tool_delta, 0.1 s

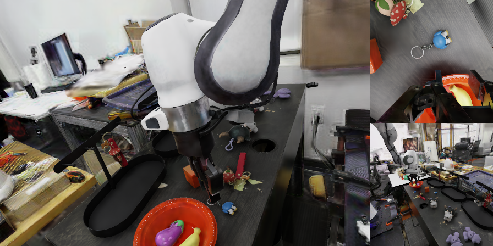R -27 358 347, 4 100 -8, 38 -9 -92, 41. Camera 449, -11 46 88, 97 22 0

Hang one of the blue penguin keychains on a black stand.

R521474519506499522499
